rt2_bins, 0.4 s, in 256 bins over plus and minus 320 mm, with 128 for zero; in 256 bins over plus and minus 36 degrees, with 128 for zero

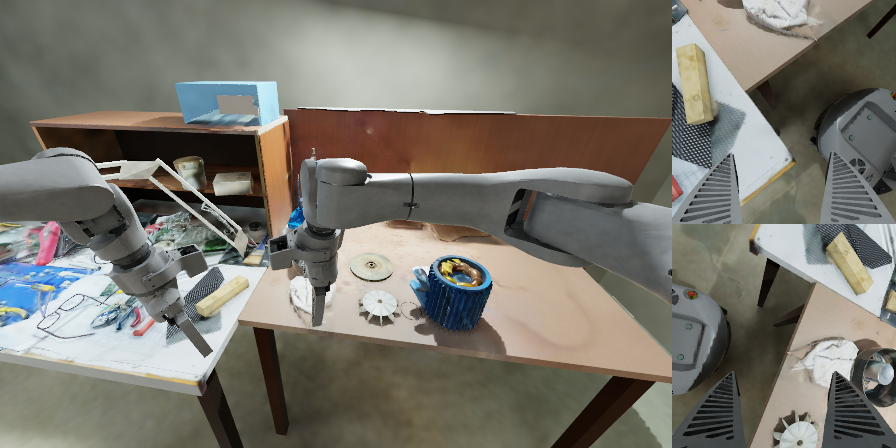R 519 75 176, 23 13 -97, 94 24 25, 119. L 456 337 130, 12 -13 -98, -71 -70 0, 119. Base. Camera 46 22 651, 87 -1 -50, -1 -100 0

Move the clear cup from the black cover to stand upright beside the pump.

0 128 128 128 128 128 128 2 128 128 128 128 128 128 2 136 126 130
